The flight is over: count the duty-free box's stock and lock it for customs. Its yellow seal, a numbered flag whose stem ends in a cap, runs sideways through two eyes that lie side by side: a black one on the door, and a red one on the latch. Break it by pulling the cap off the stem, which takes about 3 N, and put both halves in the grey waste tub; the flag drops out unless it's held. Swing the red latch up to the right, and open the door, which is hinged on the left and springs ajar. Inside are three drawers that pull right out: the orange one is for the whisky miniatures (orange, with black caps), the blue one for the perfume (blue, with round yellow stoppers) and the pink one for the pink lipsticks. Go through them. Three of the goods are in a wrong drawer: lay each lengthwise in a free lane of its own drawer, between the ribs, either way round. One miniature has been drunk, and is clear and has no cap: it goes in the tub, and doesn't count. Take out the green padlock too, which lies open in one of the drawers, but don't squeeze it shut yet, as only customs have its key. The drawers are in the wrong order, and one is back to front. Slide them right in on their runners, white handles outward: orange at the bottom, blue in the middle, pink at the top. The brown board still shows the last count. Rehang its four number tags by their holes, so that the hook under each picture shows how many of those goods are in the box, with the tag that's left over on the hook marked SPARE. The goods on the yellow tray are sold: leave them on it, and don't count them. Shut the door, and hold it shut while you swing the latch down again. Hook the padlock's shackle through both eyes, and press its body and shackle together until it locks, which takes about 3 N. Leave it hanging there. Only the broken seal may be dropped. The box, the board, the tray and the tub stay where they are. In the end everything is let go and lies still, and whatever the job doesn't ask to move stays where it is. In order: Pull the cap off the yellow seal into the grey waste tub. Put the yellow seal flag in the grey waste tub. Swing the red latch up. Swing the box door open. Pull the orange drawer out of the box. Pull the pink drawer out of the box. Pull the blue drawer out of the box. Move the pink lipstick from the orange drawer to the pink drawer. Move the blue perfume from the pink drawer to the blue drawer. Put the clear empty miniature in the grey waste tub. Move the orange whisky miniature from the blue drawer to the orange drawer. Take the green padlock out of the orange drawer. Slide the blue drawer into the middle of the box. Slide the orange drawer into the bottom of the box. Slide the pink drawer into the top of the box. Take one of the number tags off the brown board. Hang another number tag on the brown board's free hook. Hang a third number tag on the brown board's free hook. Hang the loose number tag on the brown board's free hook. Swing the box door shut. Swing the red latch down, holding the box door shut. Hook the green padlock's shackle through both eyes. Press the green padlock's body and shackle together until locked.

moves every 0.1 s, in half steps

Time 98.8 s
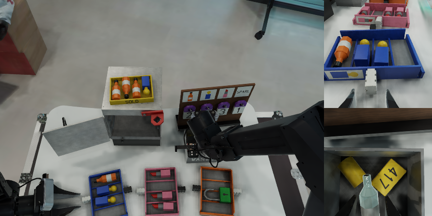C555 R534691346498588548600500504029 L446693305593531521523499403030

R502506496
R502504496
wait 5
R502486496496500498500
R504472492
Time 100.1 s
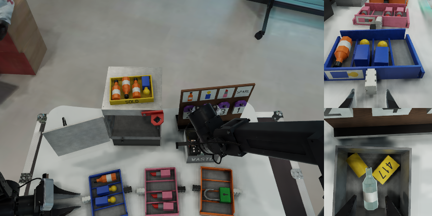C555 R533682343498589546600499508029 L446693305593531521523499403030

R452444453500464492500
R443436445501456490500
R427440438499444488500
R419450436497438486500
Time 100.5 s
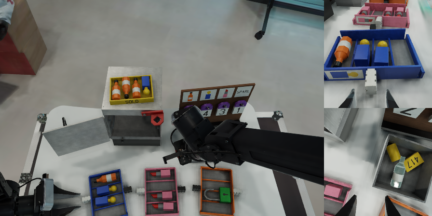C555 R522671335490589545594494533029 L446693305593531521523499403030

R409476435491430485500
R403498437487426483500
R405528445483424481500
R407546449481424479500
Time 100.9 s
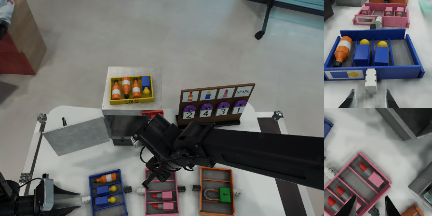C555 R504670324481593531569490572029 L446693305593531521523499403030

R406554459481422483500
R404552465481418487500
R401540481484414497500
R398530492488410505500
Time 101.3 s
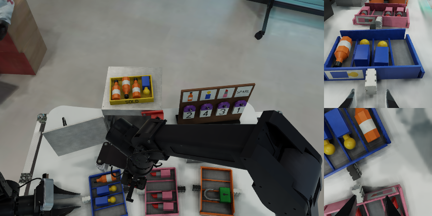C555 R485681319479597510525496597029 L446693305593531521523499403030

R412516505491420512500
R427510510493432514500
R453502513497454510500
R471500512500472506500
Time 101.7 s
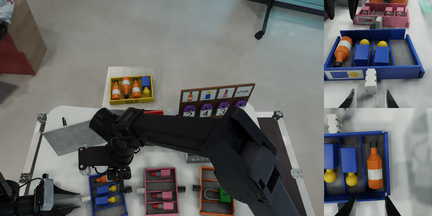C555 R469685323470595496482499598029 L446693305593531521523499403030

R486498503500486502500
R494498494498494502500
R498496492
R498496492
R498494492
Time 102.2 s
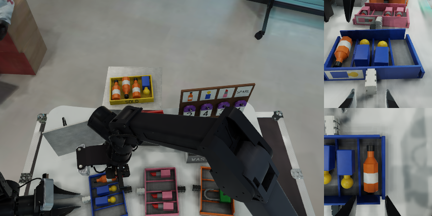C555 R468685324470595495478498598029 L446693305593531521523499403030

R498494492
R498496494
R498496496
R498496498
